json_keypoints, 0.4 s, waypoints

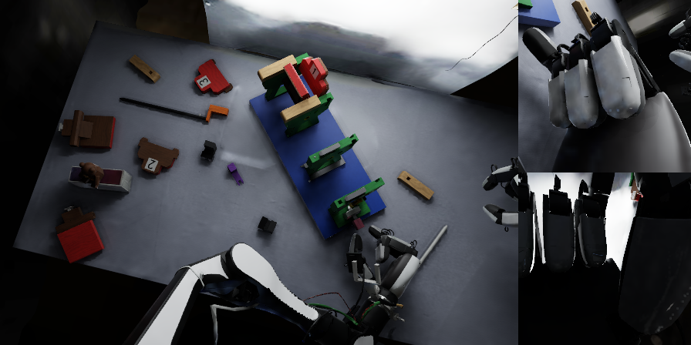R 446 -356 143, -11 77 -63, -95 -27 -16, 26, tips 44 100 71, 47 47 76, 26 78 11, 41 75 -2, 54 74 -18. L 330 -153 32, 50 40 -77, 66 -75 4, 22, tips 40 -95 74, 40 -47 77, 23 -72 15, 36 -75 1, 52 -72 -12. Camera 174 47 985, 24 6 -97, 25 -97 0
{"right": {"points": [459.0, -448.7, 218.0, 467.6, -350.1, 146.4, 424.2, -362.3, 139.0], "thumb": [43.8, 99.6, 70.6], "index": [47.3, 47.4, 75.8], "middle": [25.6, 77.5, 10.6], "ring": [41.0, 74.8, -2.4], "little": [54.0, 73.6, -18.2]}, "left": {"points": [270.3, -201.8, 123.8, 343.9, -169.0, 32.4, 316.1, -137.7, 30.9], "thumb": [39.6, -95.1, 74.5], "index": [39.7, -46.6, 76.8], "middle": [23.4, -72.4, 14.5], "ring": [36.4, -74.7, 0.7], "little": [52.5, -72.3, -11.8]}}

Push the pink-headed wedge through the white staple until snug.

{"right": {"points": [459.1, -448.8, 218.0, 470.4, -349.4, 147.0, 421.6, -363.2, 138.6], "thumb": [43.8, 99.0, 70.5], "index": [47.2, 48.2, 75.6]}, "left": {"points": [269.6, -201.8, 124.0, 335.5, -160.8, 32.0, 322.2, -145.9, 31.3], "thumb": [40.2, -85.1, 71.1], "index": [38.9, -56.8, 72.8]}}
